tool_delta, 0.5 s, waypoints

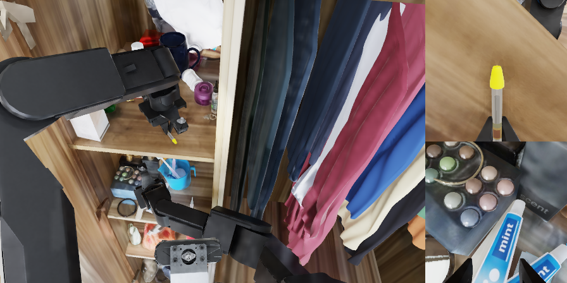R -203 908 573, -35 70 62, 87 0 49, 36. L -104 576 550, 4 100 0, -83 3 -55, 7. Camera 983, 2 75 66, 100 -3 0

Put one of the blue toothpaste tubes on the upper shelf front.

R499502500499500501502 L536613451530452534495
